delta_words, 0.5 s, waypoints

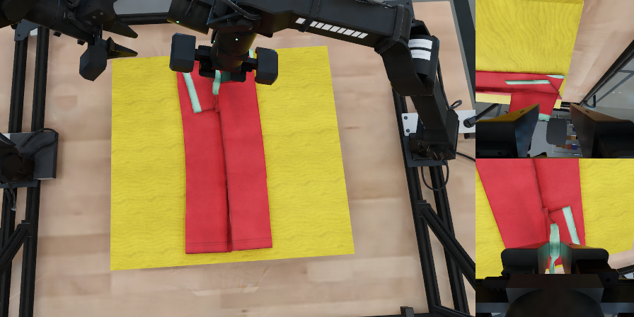R -43 636 296, -25 97 -3, -97 -25 4, 12. L -215 639 374, 72 69 0, -8 8 99, 38. Camera 812, -1 98 22, 100 1 0

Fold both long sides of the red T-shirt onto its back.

R right 53 down 65 away 4 tipaway 1 tipright 11 close 12 L left 3 down 1 away 1 tipaway 4 cw 8 tipright 3 close 1
